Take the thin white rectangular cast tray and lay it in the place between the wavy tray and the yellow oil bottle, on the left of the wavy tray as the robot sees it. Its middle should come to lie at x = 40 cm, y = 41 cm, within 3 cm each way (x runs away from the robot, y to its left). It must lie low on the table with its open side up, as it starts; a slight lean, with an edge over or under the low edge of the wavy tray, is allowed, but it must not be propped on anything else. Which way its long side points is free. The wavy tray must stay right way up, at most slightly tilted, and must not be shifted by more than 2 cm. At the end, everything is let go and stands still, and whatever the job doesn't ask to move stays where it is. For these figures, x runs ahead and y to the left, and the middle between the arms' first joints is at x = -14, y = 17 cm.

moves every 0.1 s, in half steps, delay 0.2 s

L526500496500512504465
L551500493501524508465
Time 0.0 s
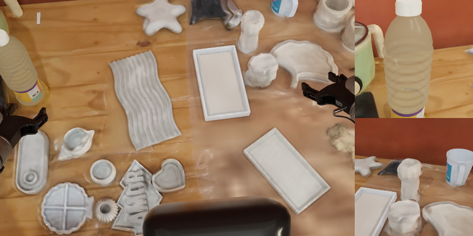C565 R583715375466557575591501541063e608698270 L421713355509557582599502488063e437702256

L567500488501532510476
L572500486499532510494
L555500491499522508500e483494486
L555500493501522508500e485494487
L561500489501524510500
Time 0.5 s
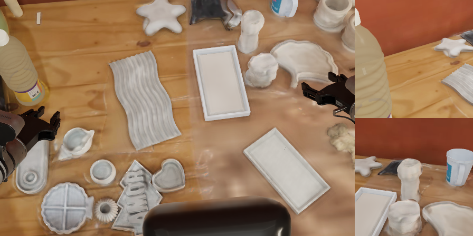C565 R583715375466557575591501541063e608698270 L435713353522558578594509467029e436702255

L563500490501524508500
L565500490501524508500
L571500488499526510500
L569498488499526508500e485492507
L567498490501526508500e483492507
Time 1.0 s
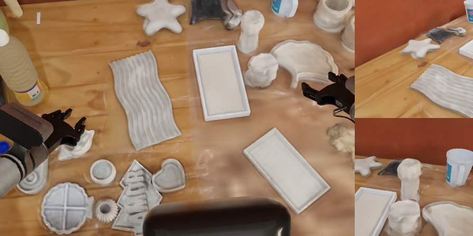C565 R583715375466557575591501541063e608698270 L450713351533560573584516449029e435701255

L567500490501526510500
L565500490501524510500
L565500490501524510500
L569502488501528510500
L565500490501526508500
